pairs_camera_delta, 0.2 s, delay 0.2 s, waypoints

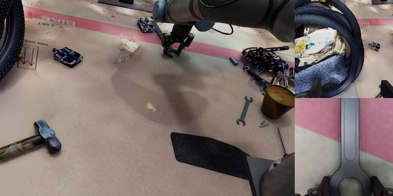R 111 -211 1324, -25 62 74, 93 -6 37, 66. L -464 -518 369, -16 32 93, 98 18 10, 87. Camera 708, 20 -73 -66

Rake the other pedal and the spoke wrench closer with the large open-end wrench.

R: position x=+4 y=-1 z=-5 rotation rx=+2.3 ry=-6.9 rz=-6.1 grip=-41 | L: grip=+1
